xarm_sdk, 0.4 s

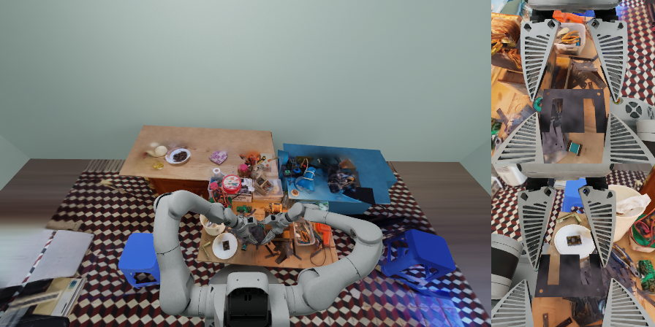R 381 -106 257, -5 57 -82, 100 8 -1, 118. L 377 -62 259, 6 -49 -87, -100 -10 -1, 99. Camera -69 18 1460, 65 -2 -76, -1 -100 2
right.set_servo_cartesian([380.6, -105.6, 256.7, -179.6, -34.9, 94.6])
right.set_gripper_position(839)
left.set_servo_cartesian([377.4, -61.6, 258.9, -179.1, -29.9, -84.9])
left.set_gripper_position(704)

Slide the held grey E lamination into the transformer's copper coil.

right.set_servo_cartesian([381.3, -103.6, 257.3, -179.8, -35.0, 94.8])
right.set_gripper_position(848)
left.set_servo_cartesian([377.3, -61.9, 258.7, -179.1, -29.9, -85.0])
left.set_gripper_position(679)
